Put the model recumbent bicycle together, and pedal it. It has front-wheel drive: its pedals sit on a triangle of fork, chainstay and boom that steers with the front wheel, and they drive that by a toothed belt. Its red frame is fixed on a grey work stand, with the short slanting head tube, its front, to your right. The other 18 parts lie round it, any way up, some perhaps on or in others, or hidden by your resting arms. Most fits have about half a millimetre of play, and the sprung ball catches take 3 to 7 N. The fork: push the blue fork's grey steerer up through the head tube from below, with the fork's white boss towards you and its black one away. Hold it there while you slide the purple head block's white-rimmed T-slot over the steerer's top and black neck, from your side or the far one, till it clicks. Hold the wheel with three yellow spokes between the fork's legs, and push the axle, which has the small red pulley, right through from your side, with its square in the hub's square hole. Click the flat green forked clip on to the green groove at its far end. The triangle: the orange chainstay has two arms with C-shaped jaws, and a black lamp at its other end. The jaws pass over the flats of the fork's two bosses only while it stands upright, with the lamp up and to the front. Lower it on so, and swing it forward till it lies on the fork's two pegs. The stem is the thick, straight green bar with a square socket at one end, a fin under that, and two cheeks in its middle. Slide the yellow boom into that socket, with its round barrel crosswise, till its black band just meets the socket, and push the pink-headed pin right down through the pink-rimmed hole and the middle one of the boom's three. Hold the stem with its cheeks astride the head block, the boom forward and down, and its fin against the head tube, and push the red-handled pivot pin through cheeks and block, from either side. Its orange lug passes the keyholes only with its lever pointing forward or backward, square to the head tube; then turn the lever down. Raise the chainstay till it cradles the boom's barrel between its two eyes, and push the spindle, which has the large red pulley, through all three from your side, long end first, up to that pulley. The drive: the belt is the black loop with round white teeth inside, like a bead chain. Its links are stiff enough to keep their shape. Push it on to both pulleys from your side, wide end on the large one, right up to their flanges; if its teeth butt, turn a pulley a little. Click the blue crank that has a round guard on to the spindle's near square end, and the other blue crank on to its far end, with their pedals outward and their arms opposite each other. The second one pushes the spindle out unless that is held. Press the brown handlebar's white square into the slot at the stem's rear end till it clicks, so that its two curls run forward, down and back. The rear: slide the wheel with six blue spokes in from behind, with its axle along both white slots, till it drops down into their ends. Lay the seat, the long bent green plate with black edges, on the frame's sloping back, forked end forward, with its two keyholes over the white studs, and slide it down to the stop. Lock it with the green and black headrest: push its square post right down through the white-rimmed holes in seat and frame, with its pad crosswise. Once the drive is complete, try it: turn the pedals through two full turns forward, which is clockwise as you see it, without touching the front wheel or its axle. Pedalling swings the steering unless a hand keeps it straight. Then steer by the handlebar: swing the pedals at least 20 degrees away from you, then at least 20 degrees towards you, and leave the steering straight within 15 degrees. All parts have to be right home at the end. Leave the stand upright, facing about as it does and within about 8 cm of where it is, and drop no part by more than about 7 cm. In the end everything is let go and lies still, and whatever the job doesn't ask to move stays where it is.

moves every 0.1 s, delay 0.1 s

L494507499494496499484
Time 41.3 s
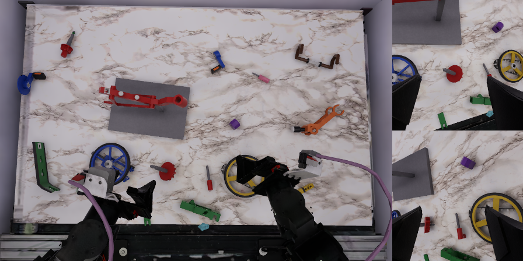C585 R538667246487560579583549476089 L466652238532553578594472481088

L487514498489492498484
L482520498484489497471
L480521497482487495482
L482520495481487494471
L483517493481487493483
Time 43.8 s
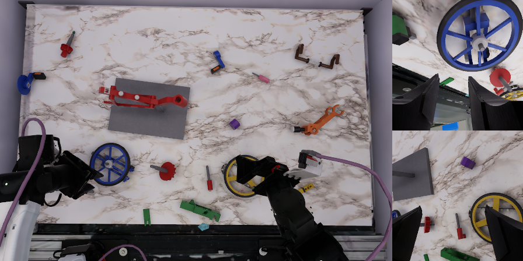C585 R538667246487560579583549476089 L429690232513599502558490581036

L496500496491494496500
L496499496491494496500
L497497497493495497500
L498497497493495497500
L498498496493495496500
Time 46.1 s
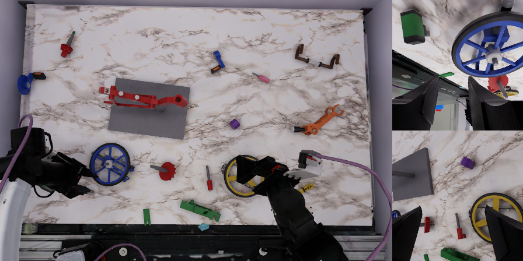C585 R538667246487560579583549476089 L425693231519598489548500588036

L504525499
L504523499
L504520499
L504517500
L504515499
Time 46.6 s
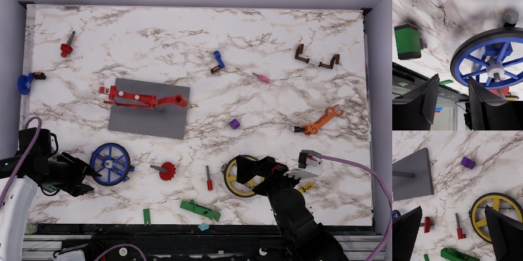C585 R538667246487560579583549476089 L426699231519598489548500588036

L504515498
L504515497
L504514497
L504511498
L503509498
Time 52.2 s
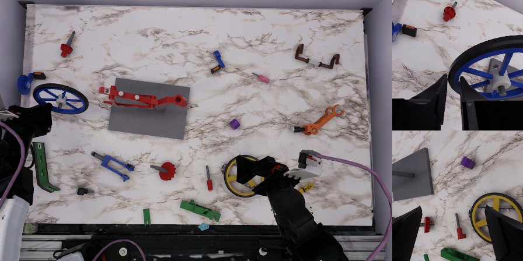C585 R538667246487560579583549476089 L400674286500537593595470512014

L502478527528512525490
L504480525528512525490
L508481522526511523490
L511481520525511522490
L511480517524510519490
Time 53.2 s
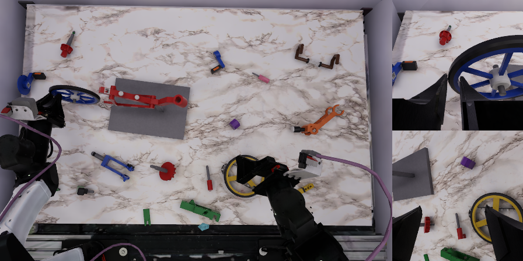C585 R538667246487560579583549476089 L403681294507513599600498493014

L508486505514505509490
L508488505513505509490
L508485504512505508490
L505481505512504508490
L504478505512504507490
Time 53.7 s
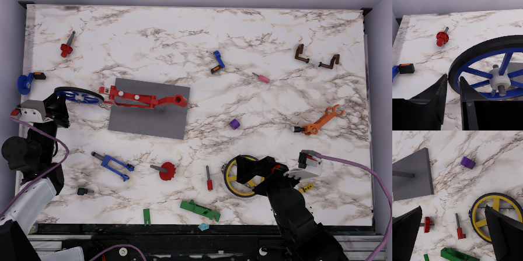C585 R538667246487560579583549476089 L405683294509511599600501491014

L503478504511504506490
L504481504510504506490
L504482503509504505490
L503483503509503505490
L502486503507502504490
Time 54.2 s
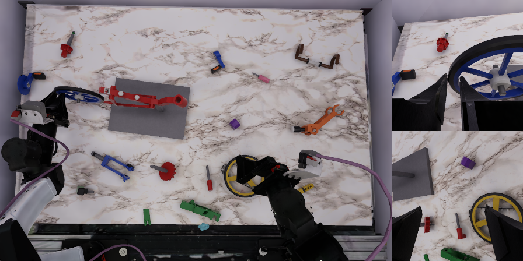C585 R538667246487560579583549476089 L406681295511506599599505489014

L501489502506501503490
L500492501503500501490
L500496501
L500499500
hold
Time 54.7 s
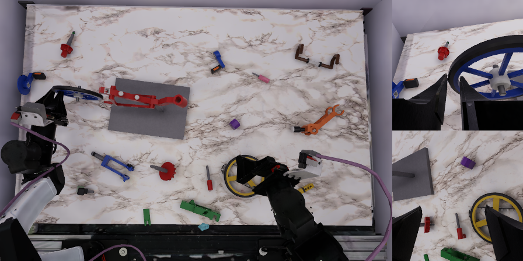C585 R538667246487560579583549476089 L406678295512501599599508488014

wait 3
L508500498
L518500497
L525501496
L524497496
L517491497503497501490
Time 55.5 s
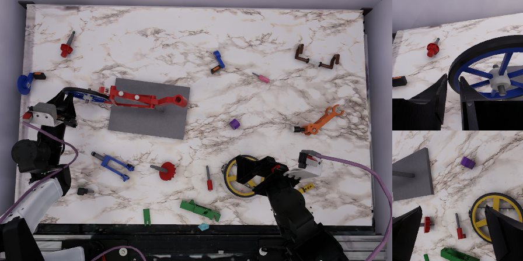C585 R538667246487560579583549476089 L413681295515504599599507485014

L506487498504496501490
L504486498505496501490
L502485499505497501490
L505484499505497501490
L506483499505498501490
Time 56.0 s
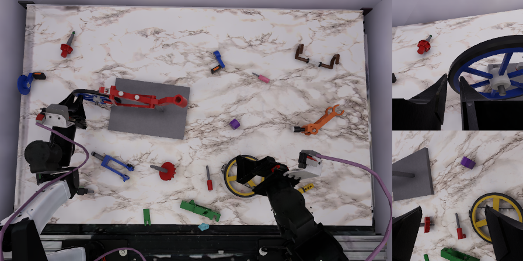C585 R538667246487560579583549476089 L419683294514506599599507486014

L506483499505498501490
L505484499505498501490
L503486499505498501490
L501486499505498500490
L498485499505498500490
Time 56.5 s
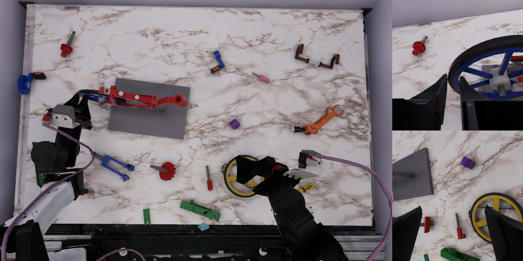C585 R538667246487560579583549476089 L422682293514505599599507486014

L497485500504498500490
L497485500504498501490
L497486500504498501490
L498487500504499501490
L499492500
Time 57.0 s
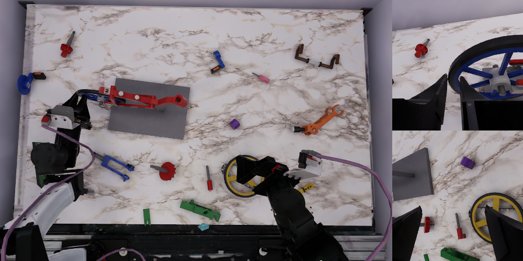C585 R538667246487560579583549476089 L421679293512502599599508487014

L500497500
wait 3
L504501499
L508501499
L510500499
L510499499501501500490
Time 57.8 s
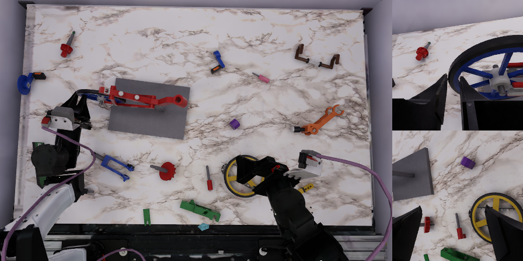C585 R538667246487560579583549476089 L423679293513501599599509487014

L509499498
L506499499
L507500499
L507500500
L505500500
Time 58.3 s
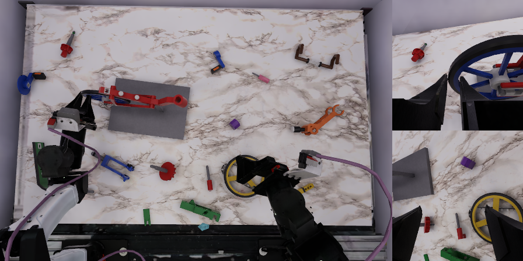C585 R538667246487560579583549476089 L425679293513501599599509487014

L503500500
hold
hold
L505500499
L508500498
L509500498
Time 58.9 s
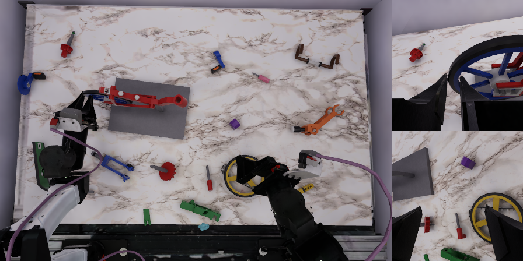C585 R538667246487560579583549476089 L427679292513501599599509487014

L509500499
L509500499
L507501499
L507500500
L506499500500500499490
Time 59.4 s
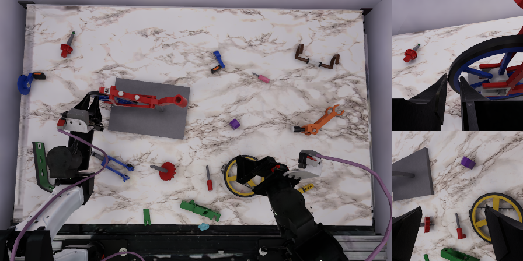C585 R538667246487560579583549476089 L431679292514501599599509486014

L505499500
L505499500
L505499500
L505499500
L505499500
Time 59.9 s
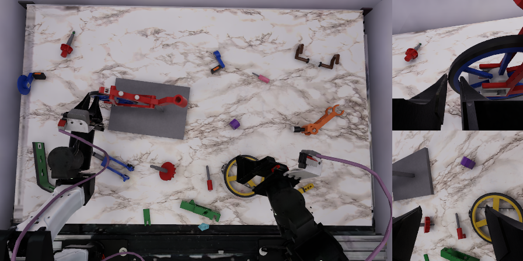C585 R538667246487560579583549476089 L431679292512501599599509488014

L505499500
L505499500
L504499500
L504499500
L504499500
L504499500
L504499500
L504499500
L504499500
L504499500
L504499500
L504499500
L503499500
L503499500
L503499500
L503499500
L500502500499500500490
L497504500499499500490
L495506500499498501490
L493507500498497501490
L492508500498496501490
L493508500499497501490
L493509500
L495508500500498501490
L497508501500499500490
L497508500
L497508500
L497508501
L497508500
L497508500
L497508500
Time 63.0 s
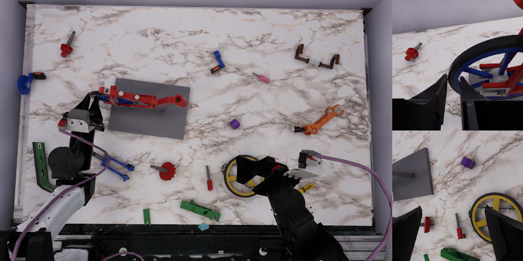C585 R538667246487560579583549476089 L430679292511500599599509489014

L497508500
L497508501
L497508501
L497508501
L493509499497497501490
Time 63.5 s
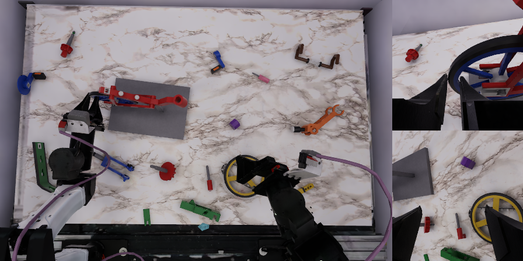C585 R538667246487560579583549476089 L430679292511499599599509489014

L489510498496496501490
L489510498496496501514
L490510498496496501511
L490510498496496501510
L486511499496494502500
L484512499495494502500
L484512499495494502500
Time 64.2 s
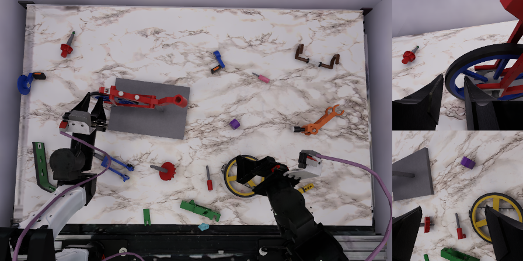C585 R538667246487560579583549476089 L432678292514498599599508487025

L486509494496495502500
L490506489497496502500
L492504484498497501500
L492500482
L492497484
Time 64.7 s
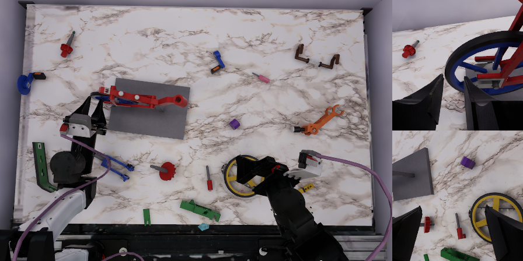C585 R538667246487560579583549476089 L431680288513501599599508487024

L493496487
L493496489
L493496490502498501500
L493496490
L493496491
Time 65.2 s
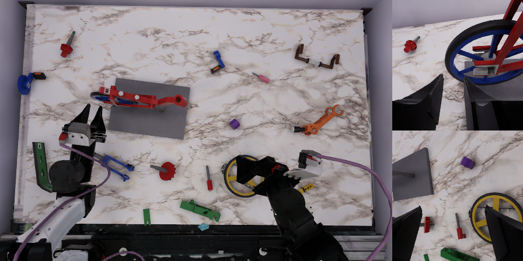C585 R538667246487560579583549476089 L431681283513501599599508487024

L493494494
L493493497502498501500
L493494498
L493495499
L493496499
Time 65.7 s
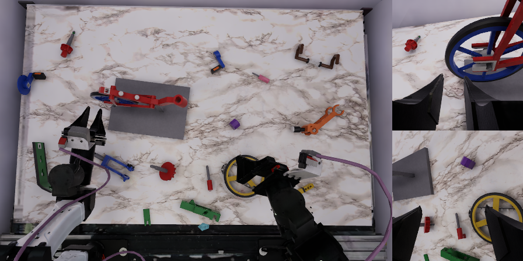C585 R538667246487560579583549476089 L431680282513500599599508487024

L493498499
L494499499
L495500499
L497501499
hold
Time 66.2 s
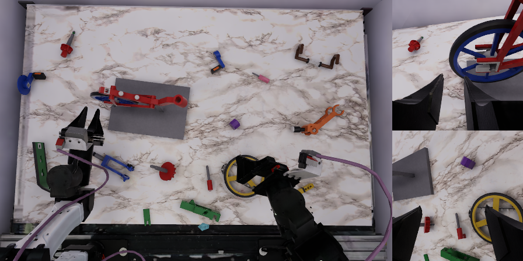C585 R538667246487560579583549476089 L430679282511499599599508489024

hold
hold
hold
R514500494 L488499502499495500508
R527500487 L476498504499489499508
R529500485500499499500 L475497504499489499506
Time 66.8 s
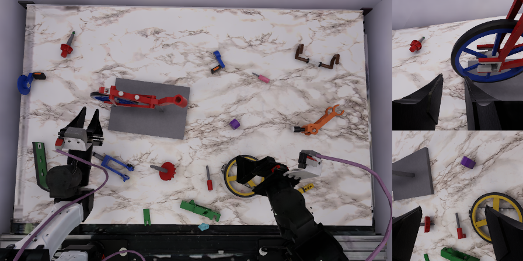C585 R540667246488560579583550475089 L428679282509500600599508491031

R534500481 L469494505499485497509
R532503478498496497500 L465490507499483496508
R527509480497496497500 L468488507499484496506
R517509484496496497500 L464484508500482495509
R503508489497494498500 L461484507500480494509
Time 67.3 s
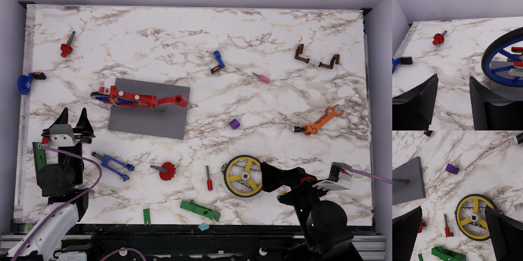C585 R554664241491557582582551473089 L416677282492502600599508508042

R496508492496494498500 L456483505499477493507
R498507495497496498500 L453480504499475493500
R498506496497497498500 L456475502499474493500
R499506497498498499500 L459473500498474492500
R500505497 L471466501497476492500
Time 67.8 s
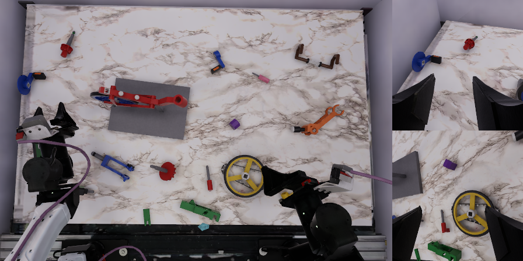C585 R554666239488559580583550476089 L402670283466504594594504534048

R500504498 L481461502496478491500
R500502499 L490467502496483493500
L507473504495491493500
L521482505493497494500
L528483507493501495500
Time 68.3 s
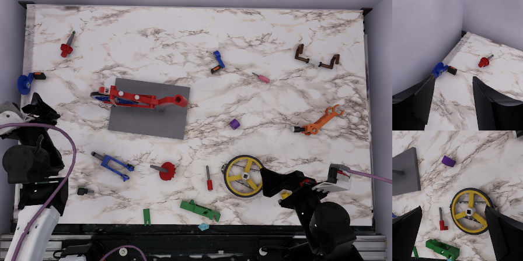C585 R553667239487560579584549476089 L398656285451508587587500549048

L534478508495504496500
L537477507496506496500
L537479507496507496500
L541481507496509497500
L543482506496510497500
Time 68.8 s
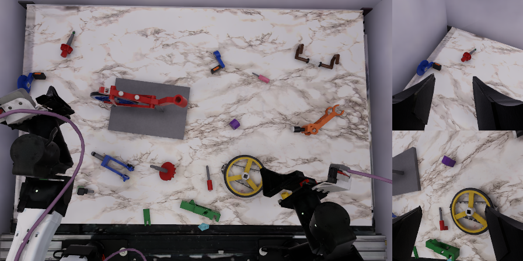C585 R553667239487560579584549476089 L411649288459513590591500541048

L542483505497510497500
L545483504497512497500
L547483504497513497500
L547485503497513497500
L550486503498514497500
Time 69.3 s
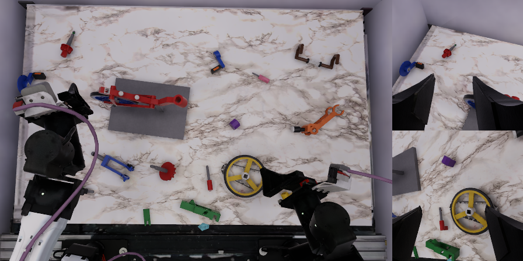C585 R553667239487560579584549476089 L428644289473518595596502527048

L551489502497515497500
L549491502497515497500
L551492501496515497500
L552495501496515498500
L552498501496515498500
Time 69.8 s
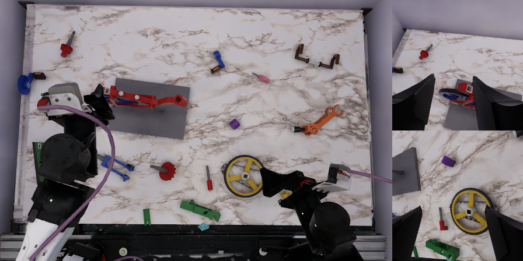C585 R553667239487560579584549476089 L443640288489520597599501511048

L553502500495516498500
L553503499494516499500
L551502498495516499500
L553502496495516499500
L554504494495516499500
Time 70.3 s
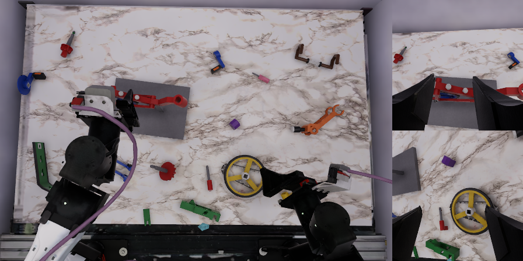C585 R553667239487560579584549476089 L462639286510524597599501490048

L552504495495516499500
L554505493496516500500
L553506492496516500500
L552507492496516500500
L552508491496516501500
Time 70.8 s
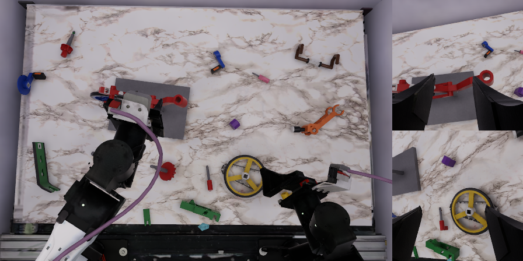C585 R553667239487560579584549476089 L480641281528528592596500471048

L552509490496516501500
L549509490496516501500
L550511488496516501500
L549512488497516501500
L545511489497514501500
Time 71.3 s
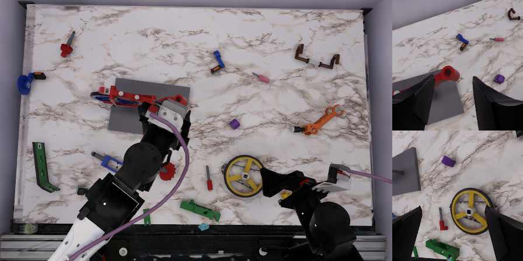C585 R553667239487560579584549476089 L495645277543533584589499455048

L547514489497515501500
L548514489498515501500
L547515489498514501500
L548519488498514501500
L548519490499514500500
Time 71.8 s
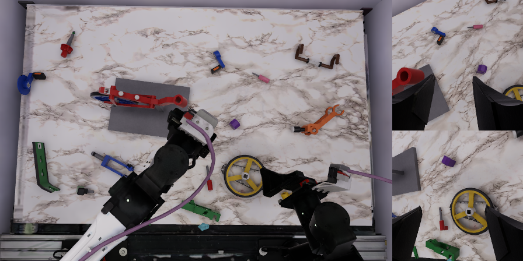C585 R553667239487560579584549476089 L508653271554539574581500441048

L546518492500513500500
L545521493500513499500
L543524493500512499500
L541524494501512499500
L537530496501510500500
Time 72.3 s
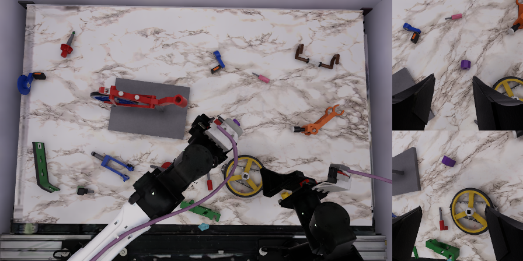C585 R553667239487560579584549476089 L520664267563543565572500431048

L533536498500509501500
L529539499500508501500
L523545500499507502500
L519549500499506502500
L516548500499505502500
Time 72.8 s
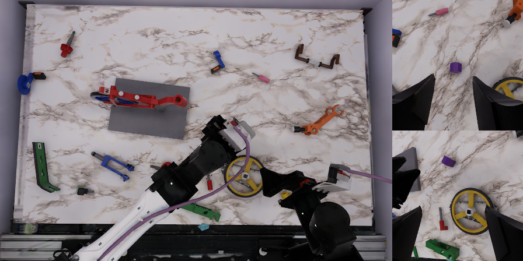C585 R553667239487560579584549476089 L527677267566546560567501426048

L512547502499503502500
L509542503
L507536503500502501500
L506527503
L505523503
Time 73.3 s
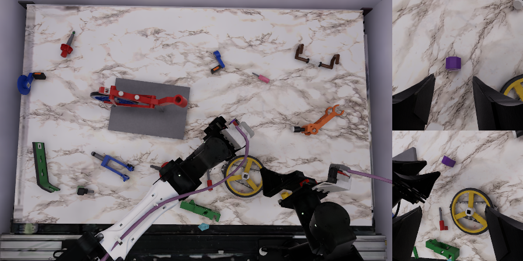C585 R553667239487560579584549476089 L528690268565549558566502425048

L504521502501501500500
L502522502
L501524503
L500522503499500502500
L500521504
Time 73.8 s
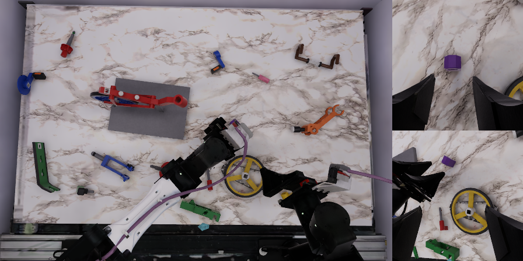C585 R553667239487560579584549476089 L529695268566548558565503424048

L500520503
L500521503
L500519502
L500517501
L501514501
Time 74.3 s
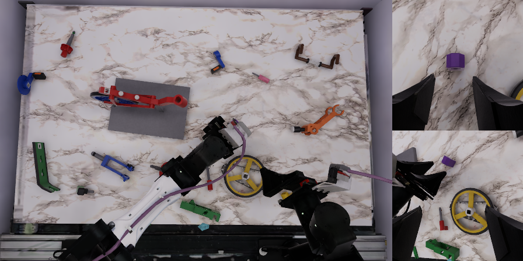C585 R553667239487560579584549476089 L528697269565549558565503424048

L502513501
L502513500
L502513500
L501512500
L501508500
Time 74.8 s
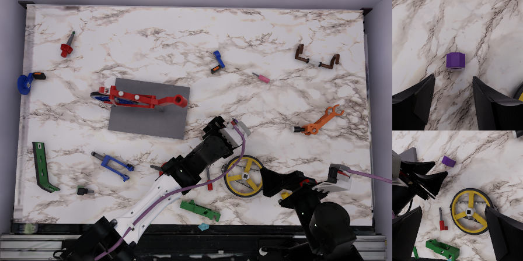C585 R553667239487560579584549476089 L528700269565550558565503424048

hold
L501498501
L500498500
hold
hold
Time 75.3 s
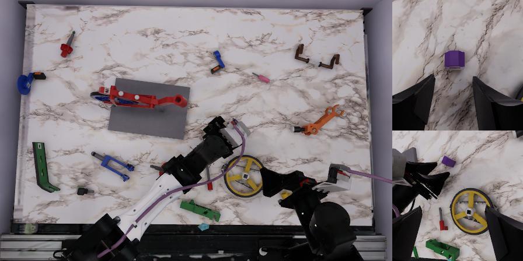C585 R553667239487560579584549476089 L528701269565549558565503424048

R499505508498495497486 L487497493
R498509515495489493486 L474495486501499500500
R497509515495489493489 L474493486
R493508518495484492484 L473480486503499497500
R490503520497481493485 L474472488505500495500
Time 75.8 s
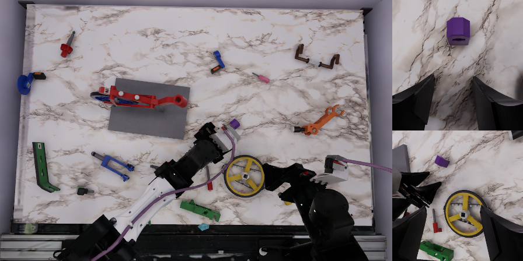C585 R554673242488568573588541476071 L520705265563553557565503424048

R491493519500483495489 L476477489504500496500
R491495523499481494485 L473479488504500497500
R490499523498479493486 L473479488504500496500
R491498518499482494490 L478482488503501496500
R491502519498481494500 L476481488503501496500
